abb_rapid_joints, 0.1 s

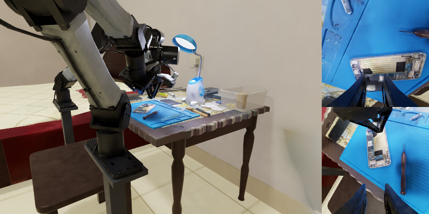R joints 38 54 32 -25 -14 18, 190 -110 108, 36 59 -72, 51 -78 -37, 26. L joints -48 139 130 -85 -1 9, 305 -24 59, -4 7 -100, -84 -54 0, 24. Camera -151 -736 241, 55 79 -27, 82 -58 0
T_ROB_R: MoveAbsJ [38.3,54.3,31.5,-25.3,-13.7,18.1], vmax, fine, tool0;
T_ROB_R: g_MoveTo 26.5;
T_ROB_L: MoveAbsJ [-48.0,139.3,129.9,-85.0,-0.9,8.9], vmax, fine, tool0;
T_ROB_L: g_MoveTo 24.3;

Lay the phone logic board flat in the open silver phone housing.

T_ROB_R: g_MoveTo 25.9;
T_ROB_L: MoveAbsJ [-49.0,142.9,129.1,-84.4,-1.7,6.2], vmax, fine, tool0;
T_ROB_L: g_MoveTo 13.3;
